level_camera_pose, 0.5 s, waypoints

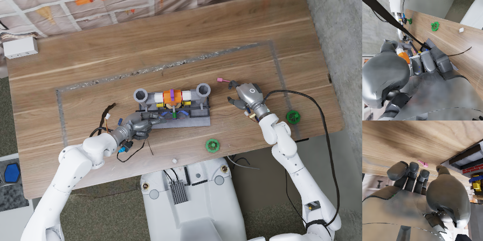R 213 1303 336, -40 89 21, -12 18 -98, 29, tips -49 -140 239, -47 -180 238, -11 -127 172, 11 -127 167, 23 -134 139. L -65 1096 181, 98 18 -11, -14 93 35, 33, tips -73 143 220, -72 186 221, -32 148 127, -13 151 125, 2 166 111. Camera 1384, 0 99 16, 100 0 0
R553826334460589521488518402029t500500500i500500500m500500500r500500500l500500500 L484774295598518489486593535033t500500500i500500500m500500500r500500500l500500500

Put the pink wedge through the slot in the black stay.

R551832354474597504485500401026t501498500i501502499 L486770292594526478490582556035i500499500
